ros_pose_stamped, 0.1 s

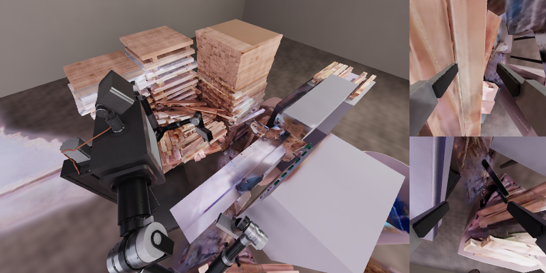R 310 -432 54, -6 1 -100, 64 -77 -5, 82. L 434 192 -74, 16 -19 -97, 33 -91 23, 54. Camera 184 -451 930, 20 56 -80, 94 -34 0
right_pose: {position: {x: 0.3098, y: -0.4323, z: 0.0543}, orientation: {x: -0.939, y: -0.342, z: 0.030, w: 0.014}}
right_gripper: {position: 0.0820}
left_pose: {position: {x: 0.4339, y: 0.1917, z: -0.0738}, orientation: {x: 0.976, y: 0.177, z: 0.060, w: 0.109}}
left_gripper: {position: 0.0545}

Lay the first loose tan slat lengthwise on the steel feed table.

right_pose: {position: {x: 0.3098, y: -0.4323, z: 0.0543}, orientation: {x: -0.939, y: -0.342, z: 0.029, w: 0.014}}
left_pose: {position: {x: 0.4321, y: 0.1966, z: -0.0749}, orientation: {x: 0.977, y: 0.174, z: 0.060, w: 0.110}}
left_gripper: {position: 0.0542}
